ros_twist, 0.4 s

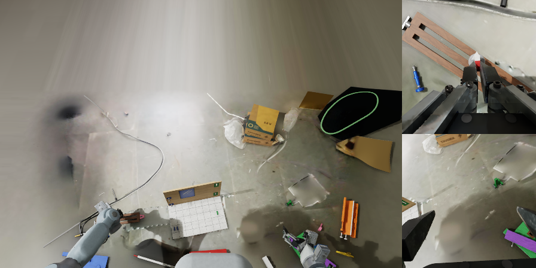R 299 -380 253, 74 6 -66, -17 -95 -27, 101. L 398 494 60, 27 20 -94, 68 -74 4, 6. Camera 41 14 1564, 50 2 -87, 1 -100 -2

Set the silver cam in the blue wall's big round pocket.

right_twist: {linear: {x: 0.001, y: -0.001, z: 0.001}, angular: {x: 0.00, y: 0.00, z: 0.01}}
right_gripper: {position: 0.101}
left_twist: {linear: {x: -0.102, y: 0.064, z: 0.006}, angular: {x: 0.00, y: -0.02, z: -0.44}}
left_gripper: {position: 0.000}
